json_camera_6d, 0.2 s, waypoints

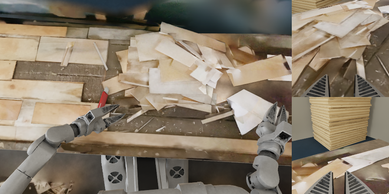R 533 41 947, 47 -67 58, 86 48 -15, 20. L -127 68 1125, 66 -27 70, 58 78 -25, 44. Camera 1151, 1 -31 -95
{"right": {"position": [0.533, 0.041, 0.947], "rotation": [0.176, -0.570, -0.803, 0.863, 0.482, -0.153], "gripper": 0.020}, "left": {"position": [-0.127, 0.068, 1.125], "rotation": [0.478, -0.565, -0.672, 0.575, 0.780, -0.247], "gripper": 0.044}}

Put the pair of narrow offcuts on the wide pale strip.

{"right": {"position": [0.533, 0.041, 0.947], "rotation": [0.176, -0.570, -0.803, 0.863, 0.482, -0.153], "gripper": 0.020}, "left": {"position": [-0.110, 0.085, 1.128], "rotation": [0.493, -0.547, -0.677, 0.539, 0.803, -0.256], "gripper": 0.046}}
